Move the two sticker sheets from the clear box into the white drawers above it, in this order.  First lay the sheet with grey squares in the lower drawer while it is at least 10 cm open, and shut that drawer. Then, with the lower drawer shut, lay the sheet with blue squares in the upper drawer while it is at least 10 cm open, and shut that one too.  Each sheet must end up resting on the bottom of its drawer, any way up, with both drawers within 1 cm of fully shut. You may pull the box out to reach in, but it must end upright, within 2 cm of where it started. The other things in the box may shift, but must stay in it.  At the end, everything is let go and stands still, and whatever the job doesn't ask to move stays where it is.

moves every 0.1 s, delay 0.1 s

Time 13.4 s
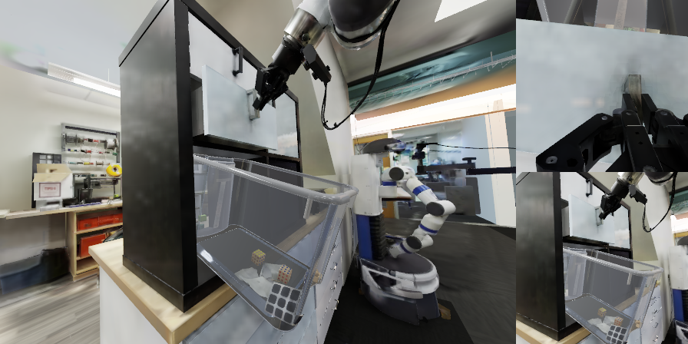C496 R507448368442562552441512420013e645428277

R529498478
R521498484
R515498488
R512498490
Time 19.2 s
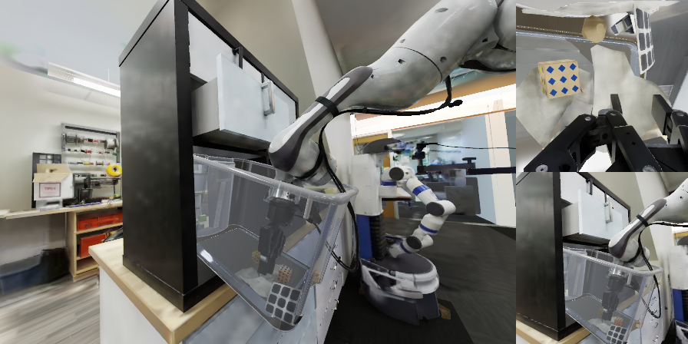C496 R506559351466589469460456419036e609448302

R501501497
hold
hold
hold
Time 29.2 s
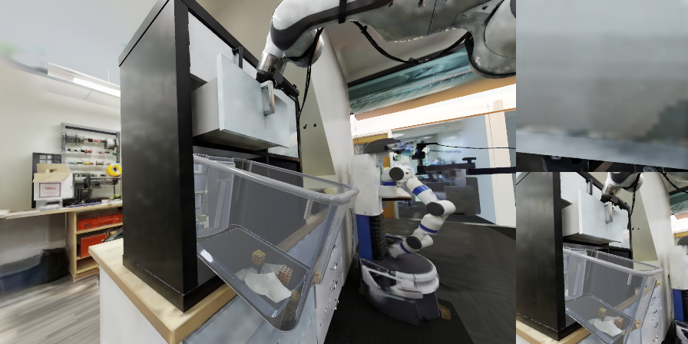C496 R498453398458582537444509418001e613447306

R500499503502501499518
R505491497502496498515
R509481491503492498506
R514472487504487497500
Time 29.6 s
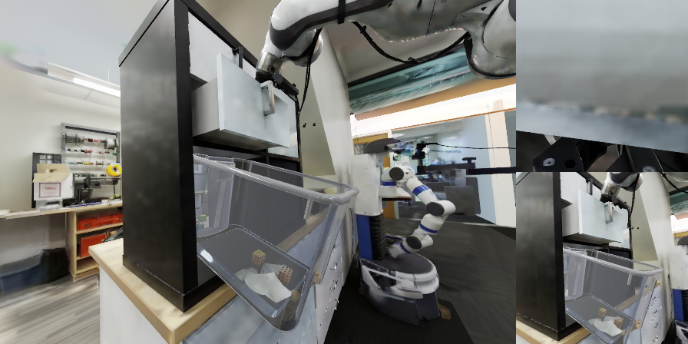C496 R497452399458582539445511418019e612448306

R519467482504483496500
R523463477505479495500
R524461474506475494500
R524459472508471493500
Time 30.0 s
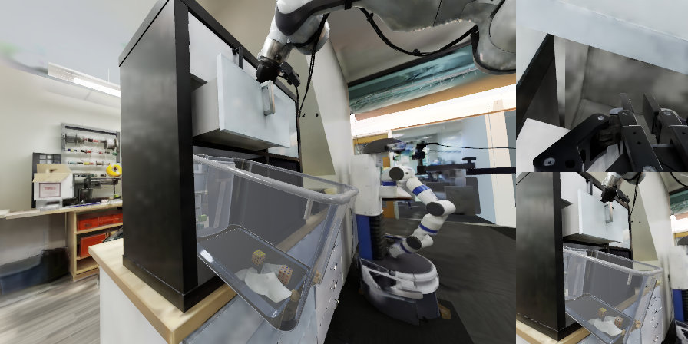C496 R501441397455580541460523411018e614446305

R524458471510468492500
R521463473510470492500
R517469476509473493500
R511482481505481495500
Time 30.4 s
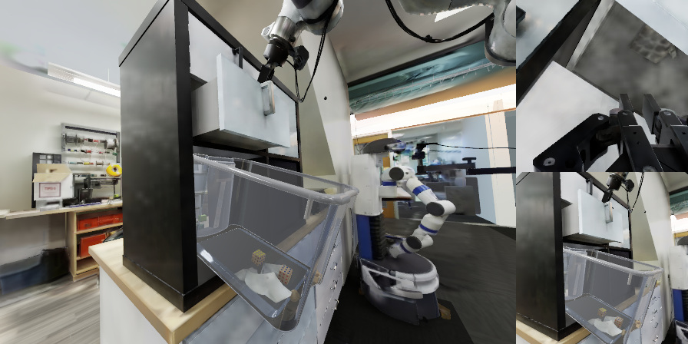C496 R507428392451578538488538408018e618443304

R506493486501488497500
R504500489498493499500
R503502490496495500500
R503502490496496500500
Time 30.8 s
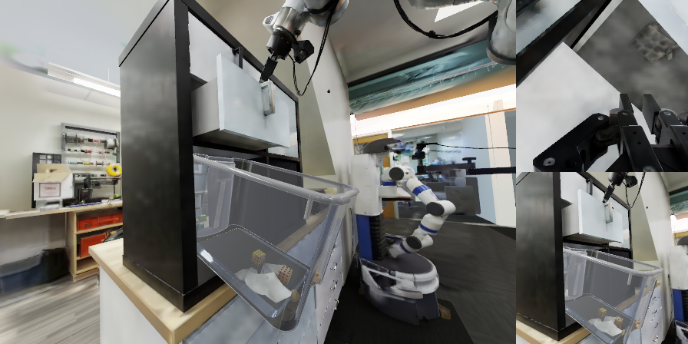C496 R508425390449578538499543410018e618442303

R503502490496497500500
R503501492496498500500
R503500493497498500500
R503499496
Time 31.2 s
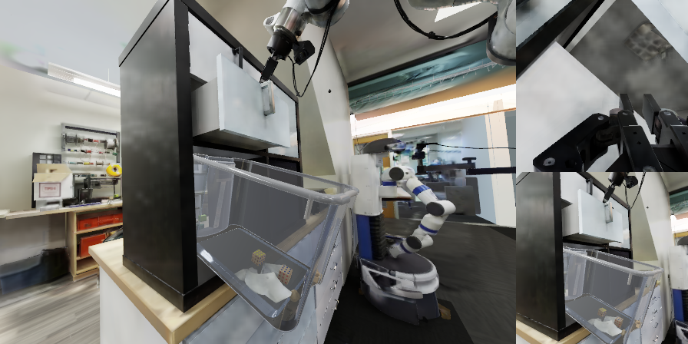C496 R508425388448579534501540408018e619442304

R502499498
hold
hold
hold
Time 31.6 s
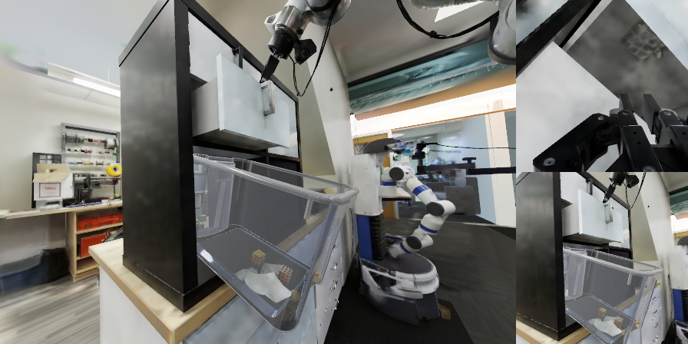C496 R509425387448579533502539408018e620442303

hold
R506500495499505504495
R510501492498507506495
R521501484496513511500
R534502474493519517492
R535505475494517514492
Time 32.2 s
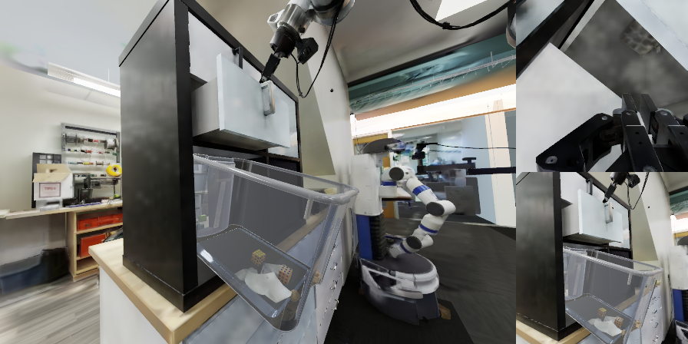C496 R510423386444575534494538408012e626437298

R547513468491520516494
R546528471489524520495
R544534473488527525495
R535548481487527526495
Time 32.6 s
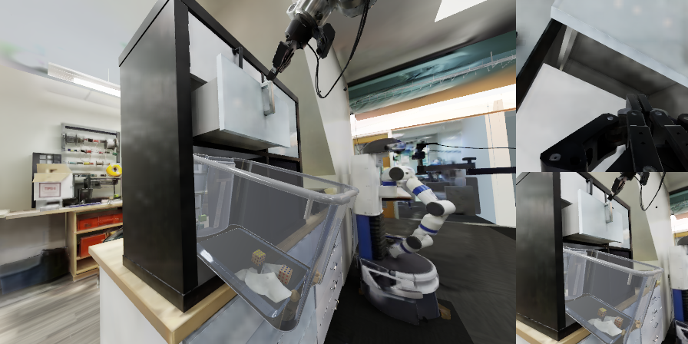C496 R517422379439569539475529408005e640429285

R525558487487526526500
R514554495490520521500
R505545500493516516500
R498527505496510511500
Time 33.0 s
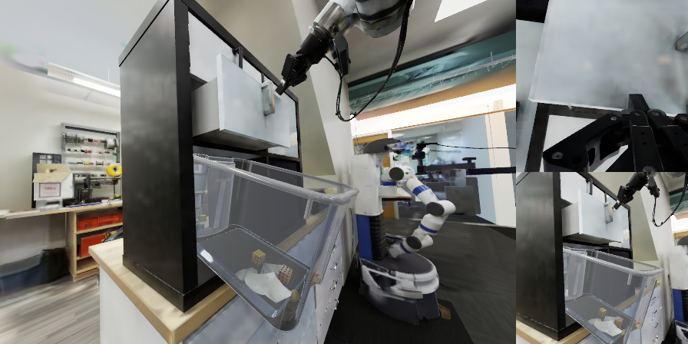C496 R523436375434559546447507416000e653427272

R493512508498507507500
R490502511499504505500
R485498513500503504500
R478497518501502504500
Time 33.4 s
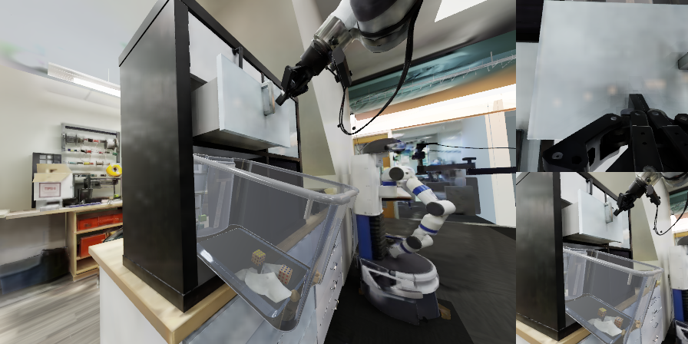C496 R522443376433557548442501419000e653427271

R470496523501502503500
R461495530501502503500
R454494536501502503500
R450494539501502503500
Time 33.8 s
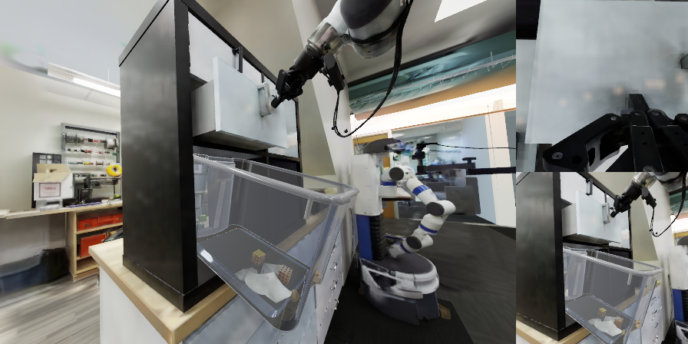C496 R518443379433557548442500419000e649427275

R449495540502501502500
R454495536
R460495533
R468495527
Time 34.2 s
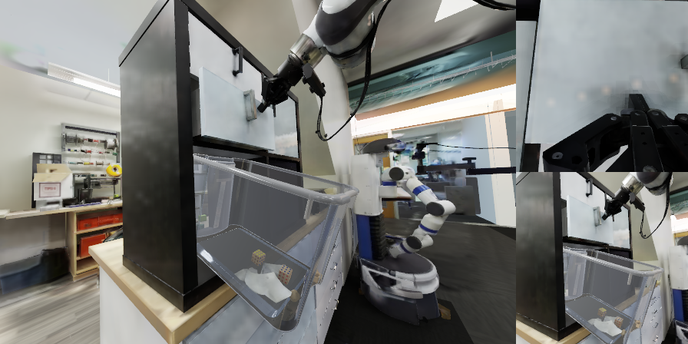C496 R507443387433556549442501419000e640429284

R474495522
R478495519
R480495517
R484495514
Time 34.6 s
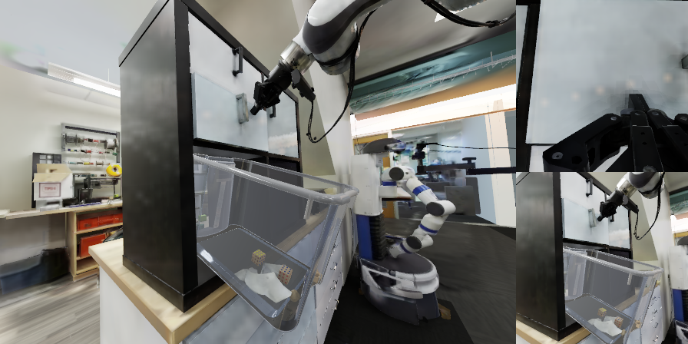C496 R502443391432555548442500419000e635431289

R487495512
R489495510
R491496508
R491496508
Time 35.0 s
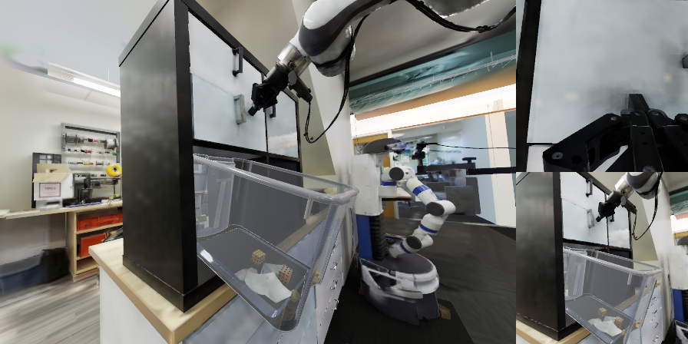C496 R500443393432556549442500419000e633432291

R492496506
R494497505
R495498503
R503490495
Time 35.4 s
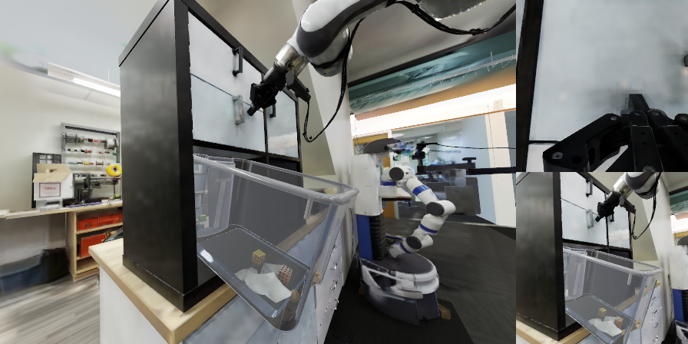C496 R499443394433556549441501419000e633432292

R510483486501500503500
R516472476501500503500
R522464467502500503500
R519456462501500503515
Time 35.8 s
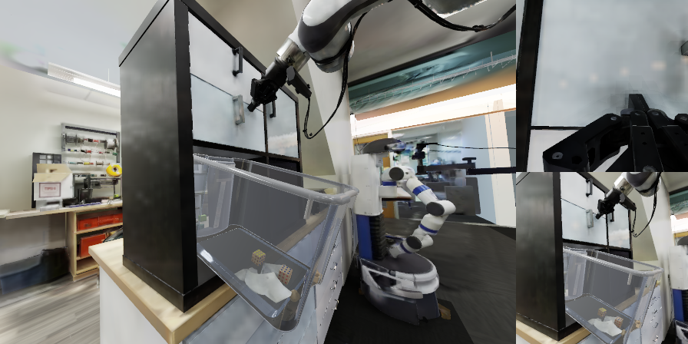C496 R500437392432554550441500419000e634432291

R515454461501500502515
R509452464501500501525
R503450468501500501516
R499449472501501501524
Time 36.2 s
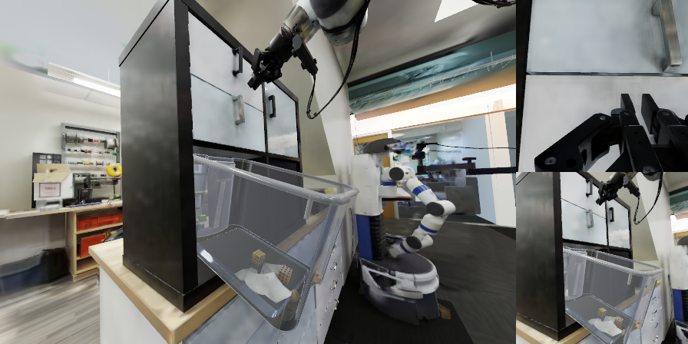C496 R502421383430550551441500419018e637430286

R496448475501501502519
R495456479501500502516
R493463484500500501508
R493479491500499500506
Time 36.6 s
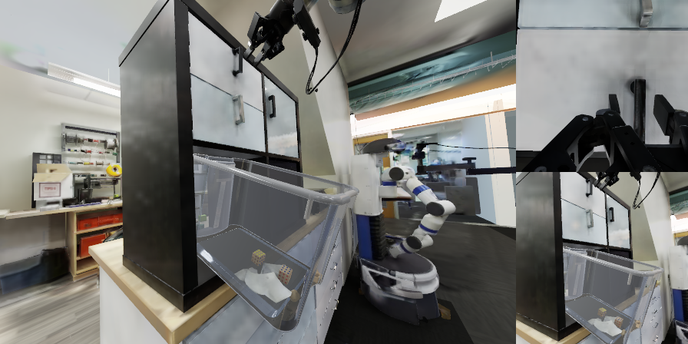C496 R502407376429547553440500420039e637430285

R494491495
R495499497
R496502497
R497502495
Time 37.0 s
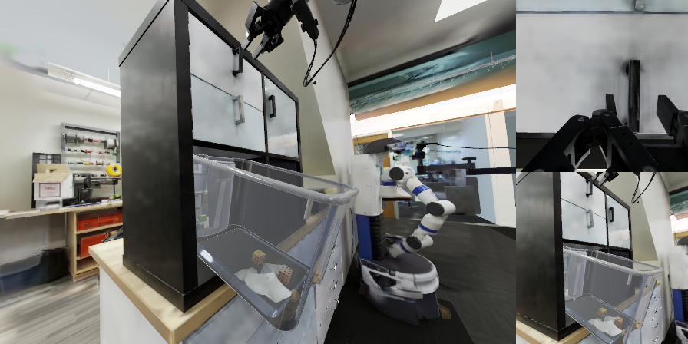C496 R501401375429546553440500420045e635431287

R498502494
R499501494
R500501496
R502501498
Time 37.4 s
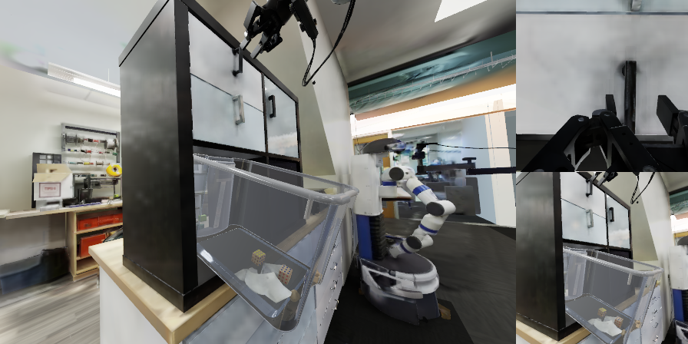C496 R500401374429547552441500419045e634431287

R502501499
R502500500
R502500500
R502500500
R502500500
R502500500
R502500500
R502500500
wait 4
R495505505
R490509509
R484512513
R478514516
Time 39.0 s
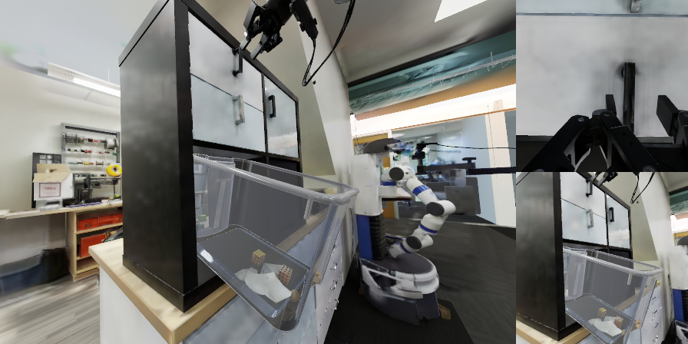C496 R500402374429547552441500419045e634431287

R476512517
R475508517
R478501512501500503500
R482496507501500504500
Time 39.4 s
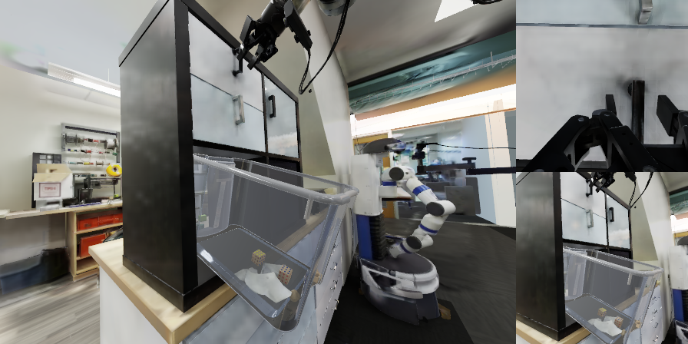C496 R497408379431550552440501420045e631432290

R485493504501500504460
R488492502501500504460
R489493502500500504460
R489494502500500504467
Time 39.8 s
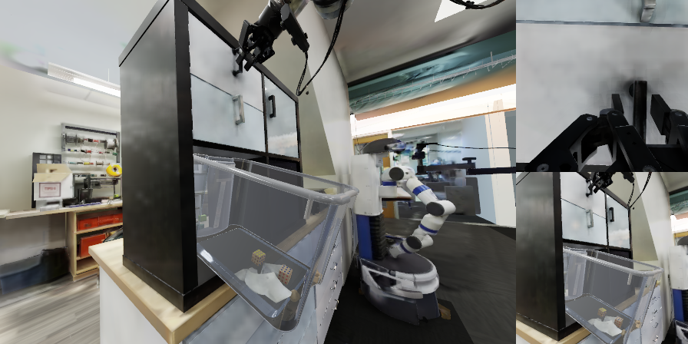C496 R495408379431549552441502420029e629433291

R500496495500500504476
R513497489500500503485
R530497477501500502487
R546498466500500502487
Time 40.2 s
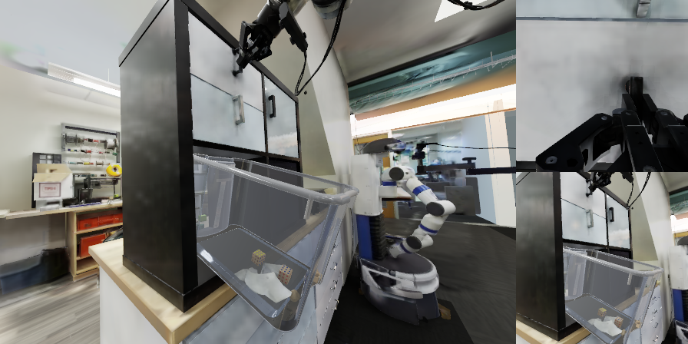C496 R494407379430548552440501420013e630433290

R561498455500500501487
R571498447
R576498443
R578498441
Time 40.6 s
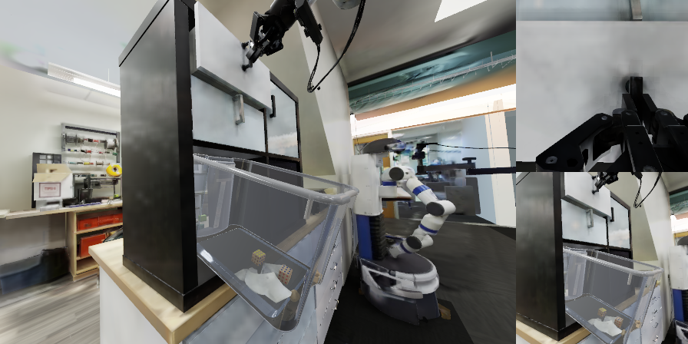C496 R504408372430548553440500420013e640429281

R577498441
R576498442
R573497444502498501490
R570497446502498501490
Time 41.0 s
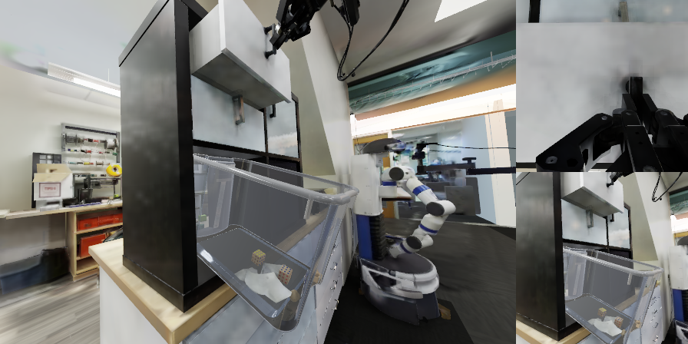C496 R522408359431549553439499421013e656427267

R561497452502498501490
R552497458502497501490
R544497464502497501490
R537497468502497501490
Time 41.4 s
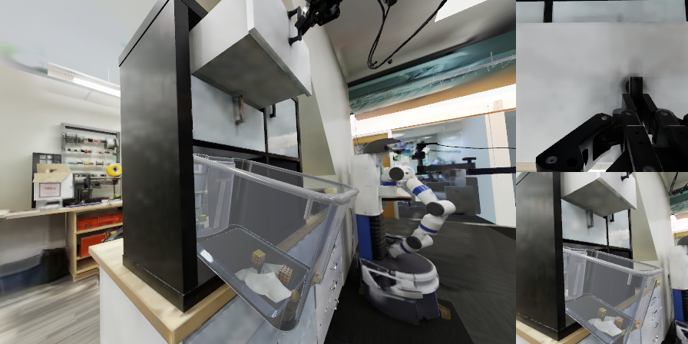C496 R536408349431549553439499421013e669430257

R527497475502497501490
R520497481502497501490
R514497485502497501490
R510497488502497501490
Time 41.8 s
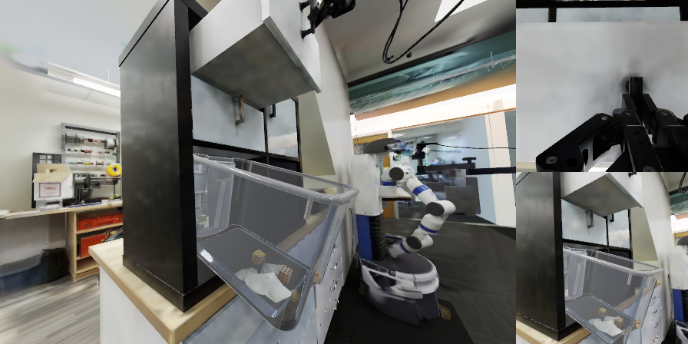C496 R542408345431548554439499421013e675432253

R509497489502497501490
R509497489501497501490
R508496490501497501534
R506496491501498500534
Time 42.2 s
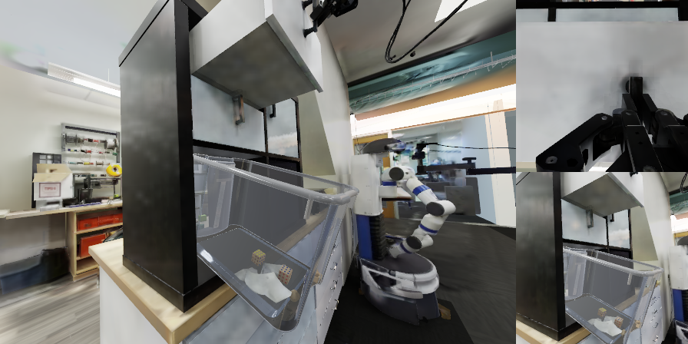C496 R543408344430548553439499421013e676432252

R512500487501499500533
R519512486499500499524
R523528487499500497509
R526539487500499494500
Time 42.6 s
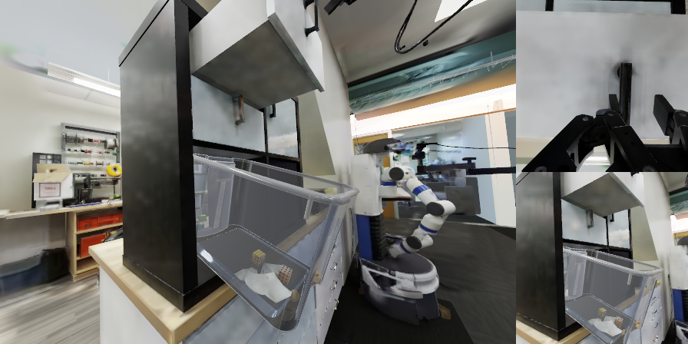C496 R547403338427544553442501419042e681435248

R523560490506495489485
R519577493510492483491
R514591497515488479492
R511596500518486477500
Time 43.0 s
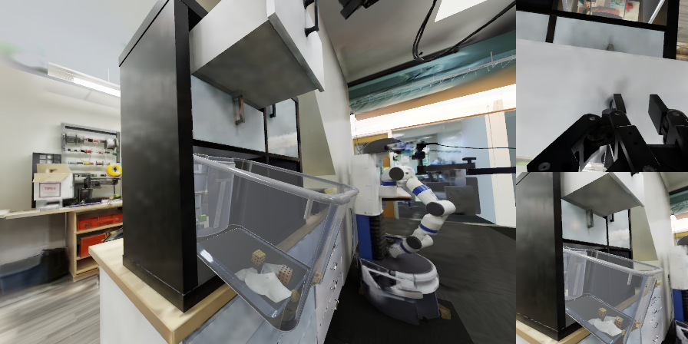C496 R554416333428547551449513415030e689440244

R508598502520483474500
R506597504521482472500
R501593507520481472500
R496590509517481473500
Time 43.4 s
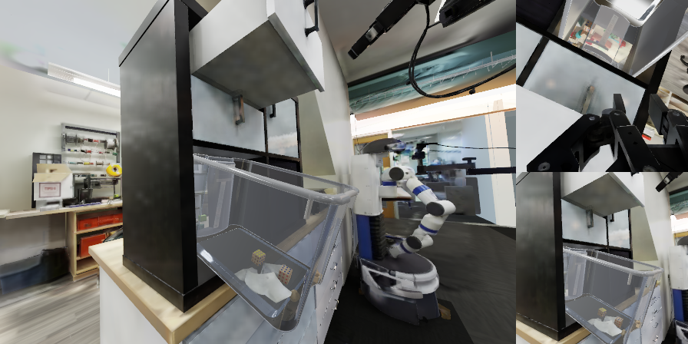C496 R557442331432555549472542414030e697444245

R490587513511484476500
R484584516505488478500
R476581520501491480500
R470578523498492481500
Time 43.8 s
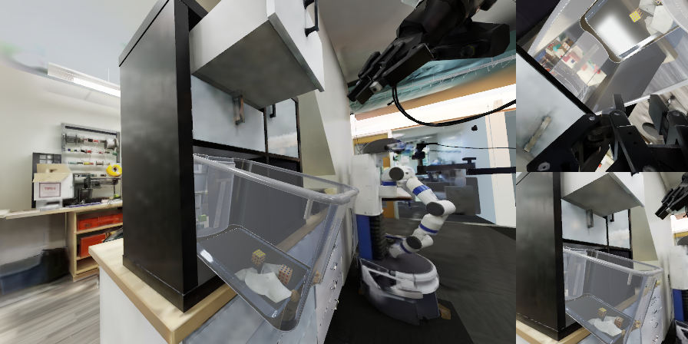C496 R555466333438565544498555417030e697443250

R464575526496493482500
R460573527495493482500
R456568528493494483500
R453565529492494484500
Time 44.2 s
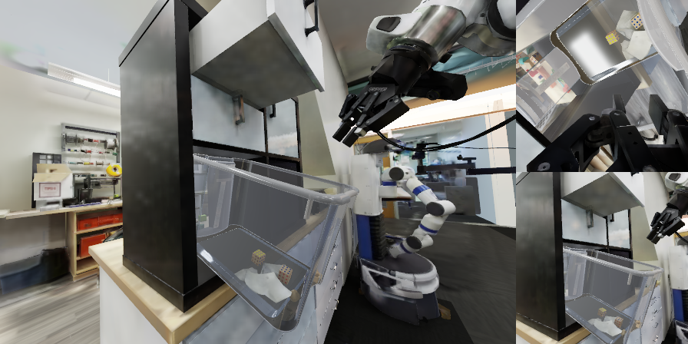C496 R549484336445575537513552416030e689436257

R451563528489496486500
R450563526487497487500
R451564524486498486500
R453565522485498486500
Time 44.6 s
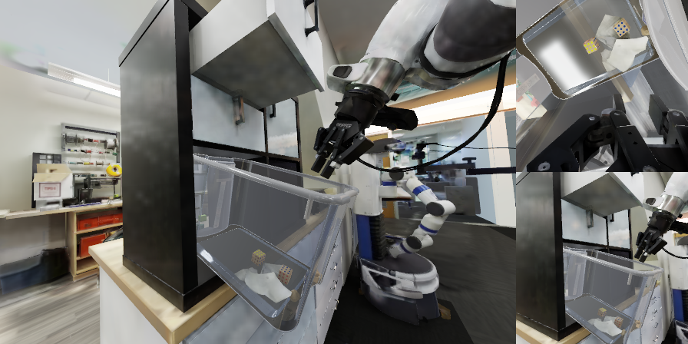C496 R537502341453585524526540412030e669428271

R457566519484498484500
R460567516482497482500
R465568512480497480500
R468568509478496479500
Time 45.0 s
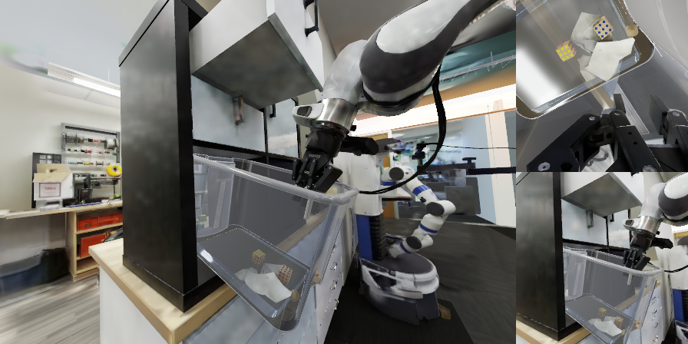C496 R526519344463593508534521408030e648428280

R473569506475496477500
R477569503472495475500
R483569502469494474500
R488570502467493474500
